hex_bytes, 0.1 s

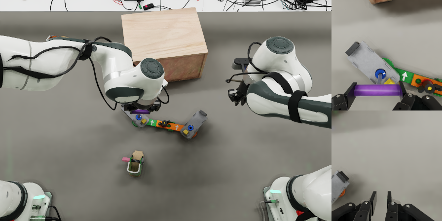R 312 853 408, 0 100 0, 100 0 2, 22. L -89 915 391, -18 98 4, 98 17 6, 72. Camera 1028, 2 92 40, 100 -2 0

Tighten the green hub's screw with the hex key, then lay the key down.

800800800800800800BFF7FC801804800800800A20
